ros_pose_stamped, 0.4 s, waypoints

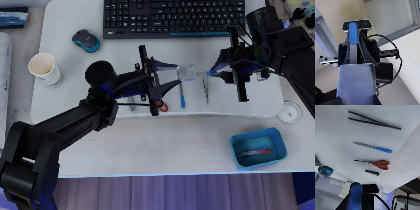R 412 -87 128, 19 59 -78, -95 -8 -29, 11. L 392 -2 165, 15 -99 7, 93 16 33, 29. Camera 2 1 864, 41 7 -91, -1 -100 -8
right_pose: {position: {x: 0.4124, y: -0.0867, z: 0.1277}, orientation: {x: -0.724, y: 0.606, z: 0.123, w: 0.306}}
right_gripper: {position: 0.0112}
left_pose: {position: {x: 0.3924, y: -0.0019, z: 0.1654}, orientation: {x: 0.526, y: 0.437, z: -0.377, w: 0.625}}
left_gripper: {position: 0.0285}

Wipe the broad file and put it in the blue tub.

right_pose: {position: {x: 0.4122, y: -0.0866, z: 0.1278}, orientation: {x: -0.724, y: 0.606, z: 0.122, w: 0.306}}
right_gripper: {position: 0.0000}
left_pose: {position: {x: 0.3791, y: 0.0156, z: 0.1957}, orientation: {x: 0.542, y: 0.451, z: -0.364, w: 0.609}}
left_gripper: {position: 0.0000}
